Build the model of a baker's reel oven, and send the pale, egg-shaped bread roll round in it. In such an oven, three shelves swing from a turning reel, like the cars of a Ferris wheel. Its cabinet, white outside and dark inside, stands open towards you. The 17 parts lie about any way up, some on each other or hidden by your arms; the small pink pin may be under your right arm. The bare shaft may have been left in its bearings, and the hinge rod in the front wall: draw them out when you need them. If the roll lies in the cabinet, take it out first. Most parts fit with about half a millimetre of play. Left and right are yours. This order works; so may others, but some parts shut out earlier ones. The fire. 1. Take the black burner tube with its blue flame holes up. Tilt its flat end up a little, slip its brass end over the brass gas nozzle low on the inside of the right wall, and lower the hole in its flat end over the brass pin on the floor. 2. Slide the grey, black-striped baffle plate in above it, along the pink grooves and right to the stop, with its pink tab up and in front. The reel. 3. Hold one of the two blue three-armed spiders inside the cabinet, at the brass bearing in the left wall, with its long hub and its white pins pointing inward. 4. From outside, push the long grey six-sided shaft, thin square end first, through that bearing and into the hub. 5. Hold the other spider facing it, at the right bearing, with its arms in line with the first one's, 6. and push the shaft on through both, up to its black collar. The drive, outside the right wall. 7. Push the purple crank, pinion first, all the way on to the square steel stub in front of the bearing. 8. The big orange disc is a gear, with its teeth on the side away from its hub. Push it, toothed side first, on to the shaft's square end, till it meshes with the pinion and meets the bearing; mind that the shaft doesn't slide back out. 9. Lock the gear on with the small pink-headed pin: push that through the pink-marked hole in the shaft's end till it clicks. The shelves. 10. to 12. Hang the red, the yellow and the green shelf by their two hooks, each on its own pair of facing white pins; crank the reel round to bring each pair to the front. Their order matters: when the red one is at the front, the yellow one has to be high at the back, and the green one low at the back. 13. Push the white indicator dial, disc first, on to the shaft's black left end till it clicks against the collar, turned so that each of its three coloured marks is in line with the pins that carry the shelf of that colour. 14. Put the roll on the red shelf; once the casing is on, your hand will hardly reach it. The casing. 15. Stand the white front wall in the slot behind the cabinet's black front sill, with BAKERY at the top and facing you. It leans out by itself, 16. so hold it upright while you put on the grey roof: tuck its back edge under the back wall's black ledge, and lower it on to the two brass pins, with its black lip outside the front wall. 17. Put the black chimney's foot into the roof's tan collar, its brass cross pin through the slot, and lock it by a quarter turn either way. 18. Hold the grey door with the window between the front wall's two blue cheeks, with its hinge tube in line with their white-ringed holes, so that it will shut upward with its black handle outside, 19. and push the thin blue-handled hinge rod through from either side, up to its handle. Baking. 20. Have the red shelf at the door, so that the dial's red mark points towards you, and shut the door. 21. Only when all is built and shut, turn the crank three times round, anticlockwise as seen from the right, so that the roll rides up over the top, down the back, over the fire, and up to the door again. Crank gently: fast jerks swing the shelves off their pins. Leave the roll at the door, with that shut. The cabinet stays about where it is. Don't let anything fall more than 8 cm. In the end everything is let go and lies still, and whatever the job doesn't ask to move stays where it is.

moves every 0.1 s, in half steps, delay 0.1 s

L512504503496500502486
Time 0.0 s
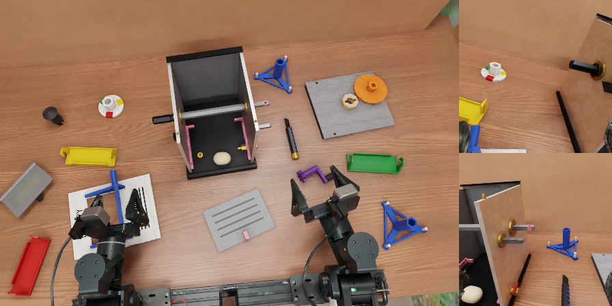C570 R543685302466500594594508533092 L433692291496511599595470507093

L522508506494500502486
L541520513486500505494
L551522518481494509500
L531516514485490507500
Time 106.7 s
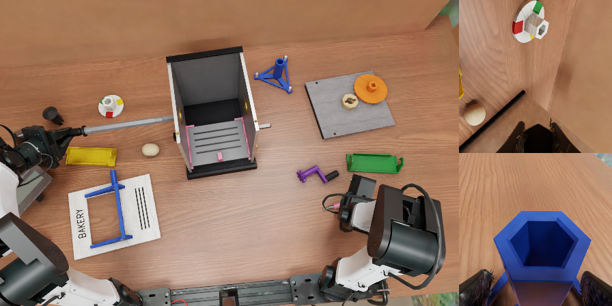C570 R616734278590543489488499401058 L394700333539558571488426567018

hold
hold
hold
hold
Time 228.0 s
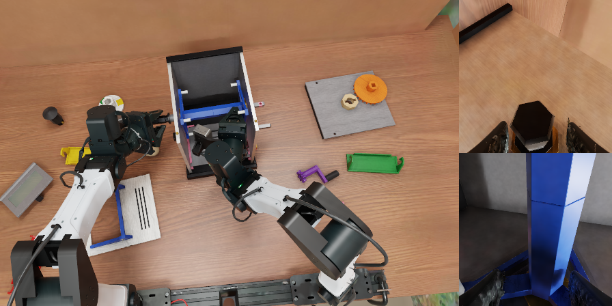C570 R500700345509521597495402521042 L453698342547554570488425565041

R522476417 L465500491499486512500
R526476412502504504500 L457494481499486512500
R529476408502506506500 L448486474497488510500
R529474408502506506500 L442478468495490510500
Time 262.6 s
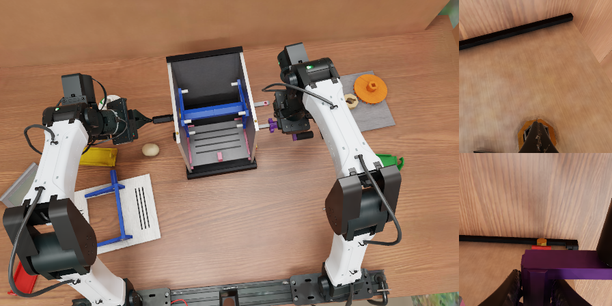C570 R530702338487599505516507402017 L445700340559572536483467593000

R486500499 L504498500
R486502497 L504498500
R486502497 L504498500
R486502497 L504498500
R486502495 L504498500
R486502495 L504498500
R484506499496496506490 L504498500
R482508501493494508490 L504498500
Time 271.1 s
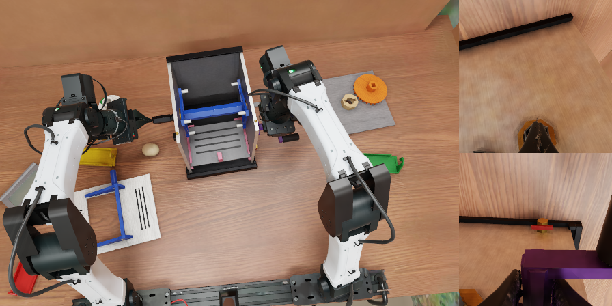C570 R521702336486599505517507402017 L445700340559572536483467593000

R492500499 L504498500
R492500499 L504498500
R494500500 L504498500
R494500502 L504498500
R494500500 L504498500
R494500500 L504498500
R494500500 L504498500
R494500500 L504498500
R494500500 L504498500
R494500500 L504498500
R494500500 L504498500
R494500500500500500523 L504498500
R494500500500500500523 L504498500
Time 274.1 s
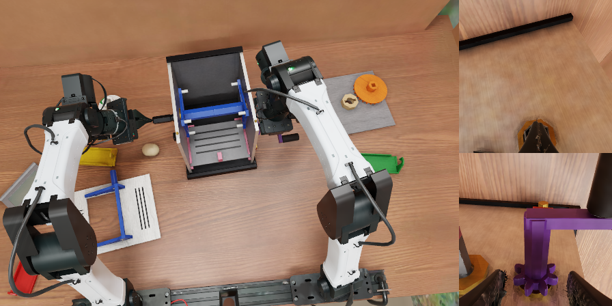C570 R517693336481598509520513403039 L445700340559572536483467593000

R589462549539486489518 L504498500
R609500552530482480509 L504498500
R613516552524478476500 L504498500
R607514546522478474500 L504498500
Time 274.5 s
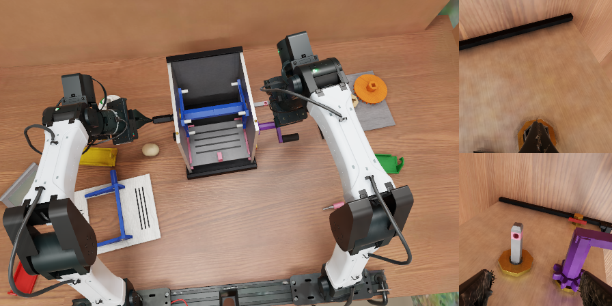C570 R525687344477594526528532410057 L445700340559572536483467593000

R607514544522476474500 L504498500
R609520542518476471500 L504498500
R612522538516478471500 L504498500
R614528538516476469500 L504498500
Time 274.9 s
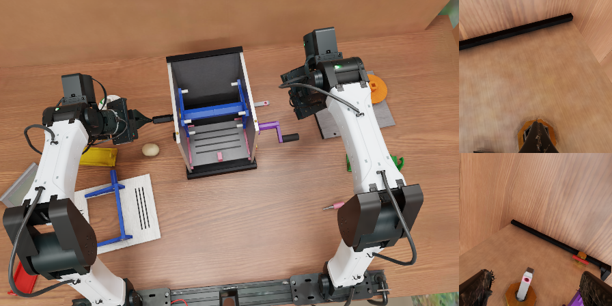C570 R536688352480591535542540419057 L445700340559572536483467593000

R614540536514476469500 L504498500
R608544530510476471500 L504498500
R608550528510474471500 L504498500
R608552530512472473500 L504498500
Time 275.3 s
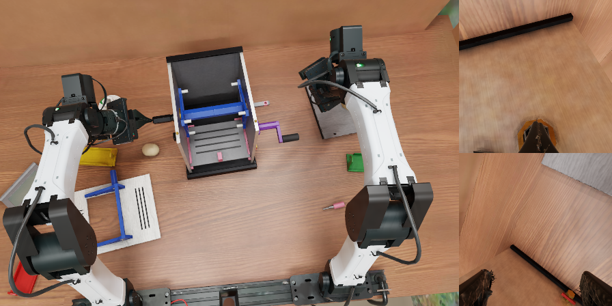C570 R549690359483589543556544430057 L445700340559572536483467593000

R593548521508476476500 L504498500
R591554517508472476500 L504498500
R593558521512466477500 L504498500
R577550512507476480500 L504498500
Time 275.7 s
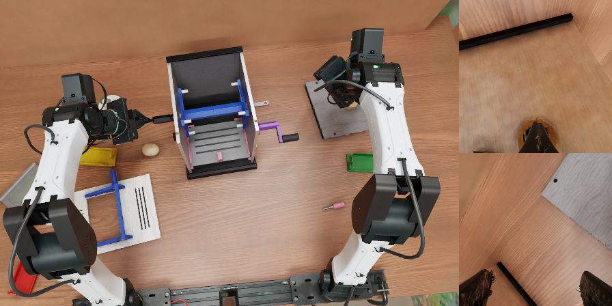C570 R559694365483586548569545444057 L445700340559572536483467593000

R582554506507474480500 L504498500
R588554508514470479500 L504498500
R598558509518466475500 L504498500
R608566504516466473500 L504498500
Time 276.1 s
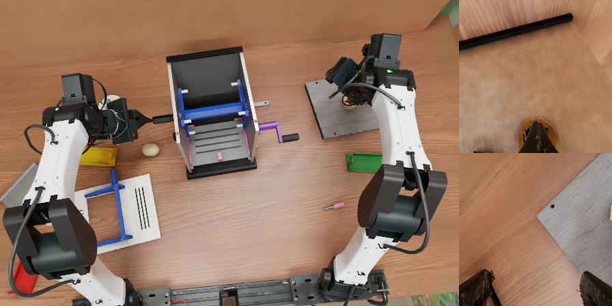C570 R569698369480582554580545461057 L445700340559572536483467593000

R604564498516464471500 L504498500
R601560495518464471500 L504498500
R599558489520464469500 L504498500
R597558485520466469500 L504498500
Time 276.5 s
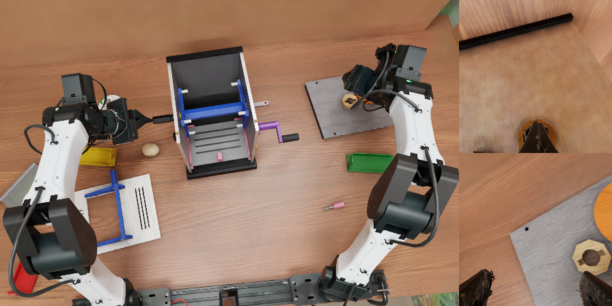C570 R582704372479576561590539483057 L445700340559572536483467593000

R596558479520466467500 L504498500
R594556477521468465500 L504498500
R592554473521470465500 L504498500
R586552470518472467500 L504498500
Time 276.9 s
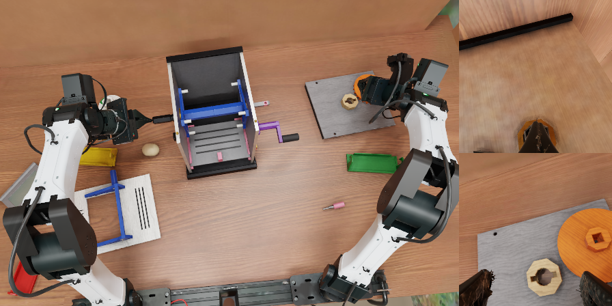C570 R595709372477569569596526505057 L445700340559572536483467593000

R566546471512480475500 L504498500
R556546476510484477500 L504498500
R551546484508488478500 L504498500
R547548483505492482500 L504498500
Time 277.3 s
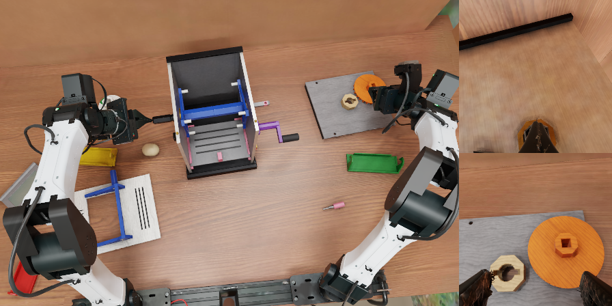C570 R602712371476564573597513520057 L445700340559572536483467593000

R545550485501498486500 L504498500
R541546489501502490500 L504498500
R537544491499504492500 L504498500
R535542490498504494500 L504498500
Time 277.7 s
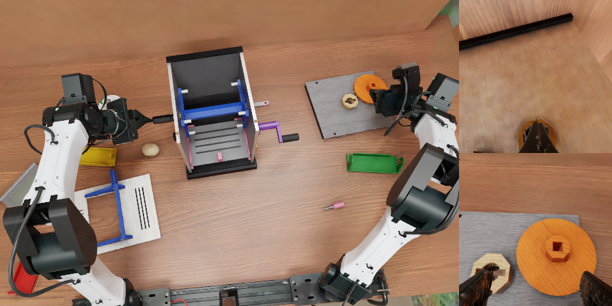C570 R604716373476562574596506526057 L445700340559572536483467593000

R533538492496506494500 L504498500
R532532494496508496500 L504498500
R532528496496508496500 L504498500
R536520497498510496500 L504498500
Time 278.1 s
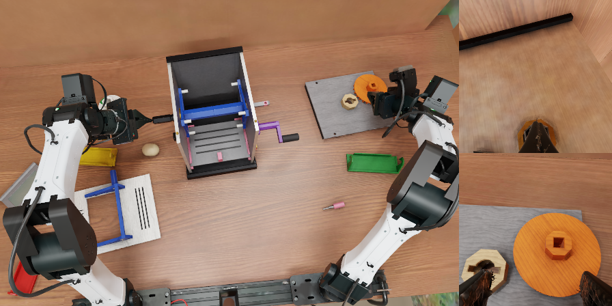C570 R604720373475563573596506528057 L445700340559572536483467593000

R536512497500510494500 L504498500
R536506497500510494500 L504498500
R534508494498510494500 L504498500
R535508492498510496500 L504498500
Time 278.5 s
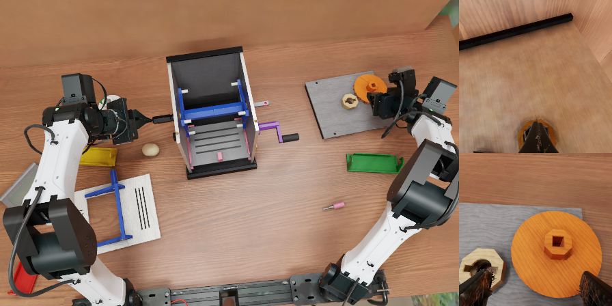C570 R604721373475563574596506528057 L445700340559572536483467593000

R535508492498510496500 L504498500
R535508492498510496500 L504498500
R535508492498510496500 L504498500
R535508492498510496500 L504498500
R529508494498508496500 L504498500
R526508496498508496500 L504498500
R518506495498506496500 L504498500
R514504497 L504498500
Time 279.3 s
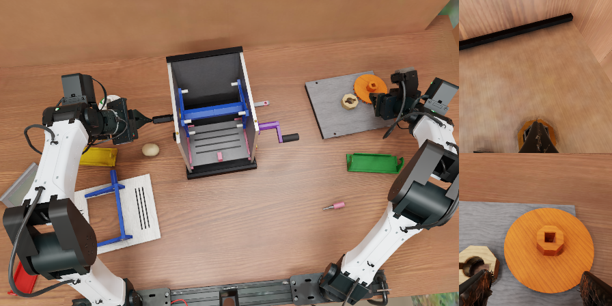C570 R606721373477563574596505526057 L445700340559572536483467593000

R512504497 L504498500
R510504499 L504498500
R510504499 L504498500
R510504499 L504498500
R510504497 L504498500
R510504499 L504498500
R508504497 L504498500
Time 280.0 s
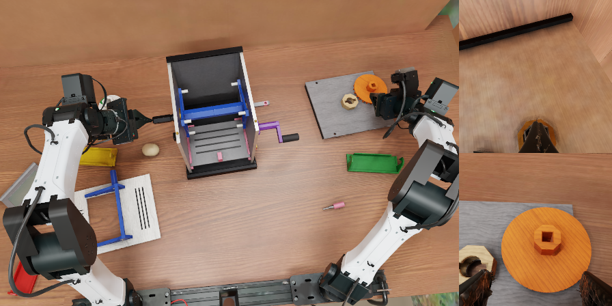C570 R607721373478564574597504525057 L445700340559572536483467593000

R508504497 L504498500
R508504497 L504498500
R508504497 L504498500
R508504497 L504498500
R506504496 L504498500
R504502498 L504498500
L504498500
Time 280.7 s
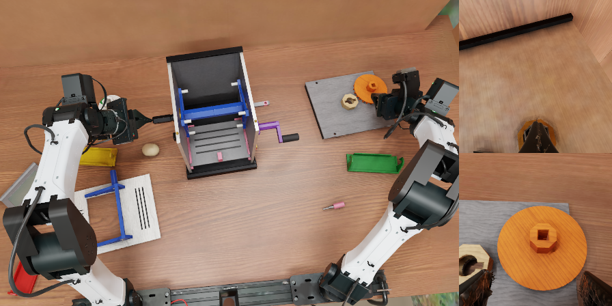C570 R608721373479564574597503524057 L445700340559572536483467593000

L504498500
L504498500
R498504504 L504498500
R497508508 L504498500
R497514520498500502500 L504498500
R496514532 L504498500
R495514540498502502500 L504498500
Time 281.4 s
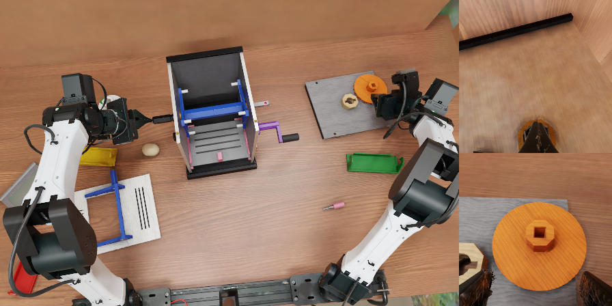C570 R609724374480564574597503524057 L445700340559572536483467593000

R487518541 L504498500
R482514531 L504498500
R480514527496500504500 L504498500
R484512525 L504498500
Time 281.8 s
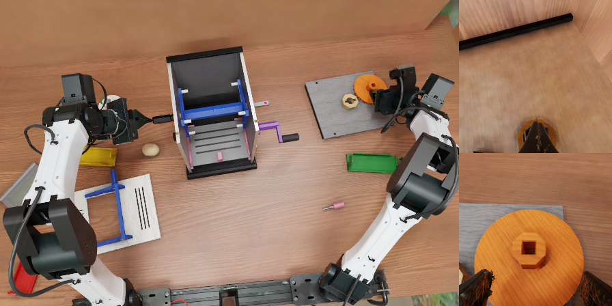C570 R609727379480565573597503523057 L445700340559572536483467593000

R486508525 L504498500
R482510521 L504498500
R481508519 L504498500
R481508517 L504498500
